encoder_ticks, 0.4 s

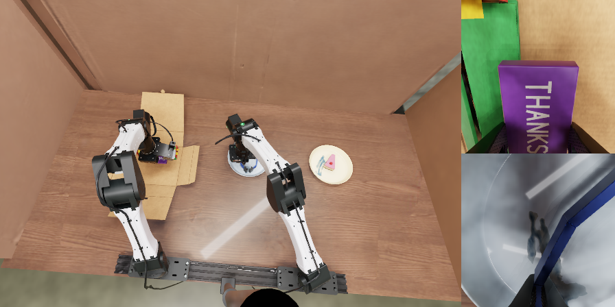R joints 30 149 132 -76 -2 22, 429 -1 31, 0 -1 -100, 14 -99 1, 5. L joints 14 125 93 -56 0 103, 404 355 45, 3 -1 -100, -100 -2 -3, 40. Camera 17 28 932, 44 2 -90, 8 -100 2
2392,3740,3552,1182,2030,2298,5,2211,3470,3101,1407,2043,3217,40

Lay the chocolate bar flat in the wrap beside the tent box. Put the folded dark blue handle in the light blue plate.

2393,3732,3515,1218,2032,2301,0,2211,3480,3065,1434,2039,3217,29
